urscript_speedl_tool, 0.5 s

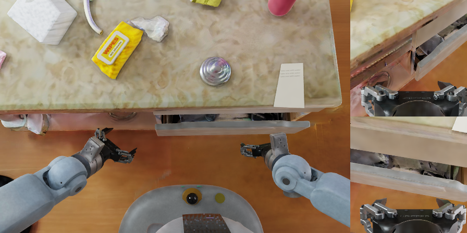R 281 1142 158, -8 91 41, 98 0 20, 103. L -166 1090 158, 36 82 45, 78 -1 -63, 103. Camera 1426, 0 98 21, 100 0 0

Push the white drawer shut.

halt
